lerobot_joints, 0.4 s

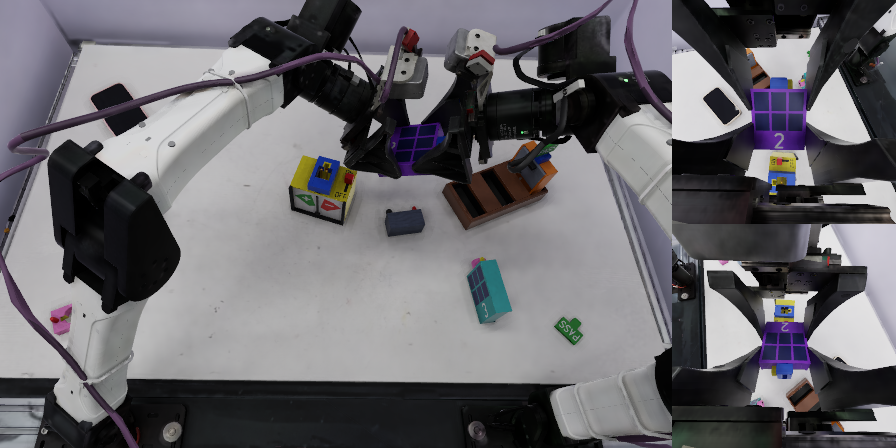R joints 8 92 82 -43 -57 -49, 356 -128 226, 21 87 -44, 97 -23 0, 72. L joints -34 129 125 -49 59 48, 363 -101 201, -23 -88 -42, -97 25 1, 72. Camera -2 8 698, 44 -3 -90, 0 -100 3
{"right_j1.pos": 7.5, "right_j2.pos": 92.4, "right_j3.pos": 81.6, "right_j4.pos": -43.3, "right_j5.pos": -56.6, "right_j6.pos": -48.7, "right_grip.pos": 76, "left_j1.pos": -34.1, "left_j2.pos": 129.2, "left_j3.pos": 124.8, "left_j4.pos": -48.8, "left_j5.pos": 59.3, "left_j6.pos": 48.0, "left_grip.pos": 76}

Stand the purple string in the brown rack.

{"right_j1.pos": 7.5, "right_j2.pos": 92.6, "right_j3.pos": 81.6, "right_j4.pos": -42.8, "right_j5.pos": -55.5, "right_j6.pos": -47.9, "right_grip.pos": 33, "left_j1.pos": -34.1, "left_j2.pos": 129.4, "left_j3.pos": 125.0, "left_j4.pos": -48.6, "left_j5.pos": 58.6, "left_j6.pos": 47.7, "left_grip.pos": 32}
